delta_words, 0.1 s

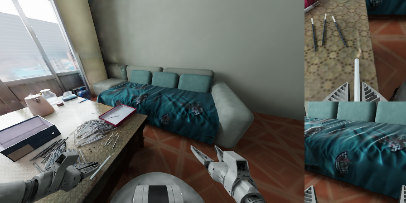R 280 459 296, 0 37 93, 100 0 0, 119. L -315 549 255, 29 73 62, 91 0 -42, 16. Base. Camera 593, 0 49 87, 100 1 0

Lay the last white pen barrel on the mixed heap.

R right 0 L right 2 down 3 near 3 open 1 B500500500
